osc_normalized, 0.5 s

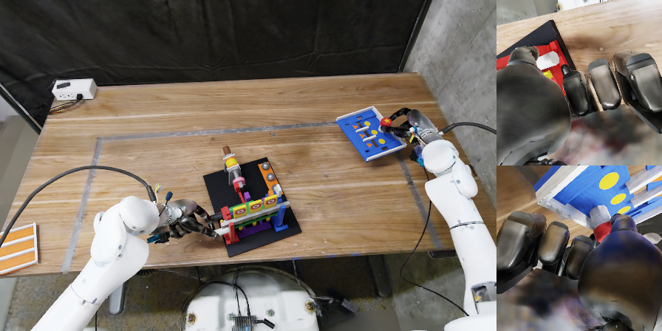R 651 -465 118, 55 44 -71, -62 78 1, 31, tips -18 -146 239, -18 -186 240, 3 -143 142, 23 -147 143, 40 -148 124. L 358 98 76, -42 -59 -68, 71 25 -66, 39, tips -46 142 233, -45 191 233, -19 151 138, 1 153 133, 18 163 120. Camera 34 36 875, 55 -5 -83, -10 -100 0

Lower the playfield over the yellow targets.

[-0.109, 0.237, 0.202, 0.000, 0.002, 0.198, 1.00, 0.000, 0.000, 0.000, 0.000, 0.000, 0.000, 0.000, 0.000, 0.000, 0.000, 0.000, 0.000, 0.000, 0.000, 0.000, 0.004, 0.001, 0.002, -0.003, -0.001, 0.003, 0.12, 0.000, 0.000, 0.000, 0.000, 0.000, 0.000, 0.000, 0.000, 0.000, 0.000, 0.000, 0.000, 0.000, 0.000, 0.000]
